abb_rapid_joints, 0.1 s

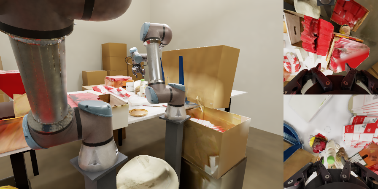R joints 58 -72 96 -135 -109 38, 600 -625 223, 13 -46 -88, 95 30 -2, 68. L joints 71 -127 111 -102 -82 -14, 369 363 440, 50 -2 -87, 4 100 -1, 88. Camera -472 603 385, 63 -74 -21, -76 -65 0
T_ROB_R: MoveAbsJ [58.3,-71.7,95.6,-135.2,-108.7,37.7], vmax, fine, tool0;
T_ROB_R: g_MoveTo 67.8;
T_ROB_L: MoveAbsJ [71.1,-127.3,110.9,-102.1,-82.1,-14.2], vmax, fine, tool0;
T_ROB_L: g_MoveTo 87.6;

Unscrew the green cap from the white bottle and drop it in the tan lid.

T_ROB_R: MoveAbsJ [56.4,-69.9,93.3,-136.0,-109.7,40.3], vmax, fine, tool0;
T_ROB_R: g_MoveTo 68.1;
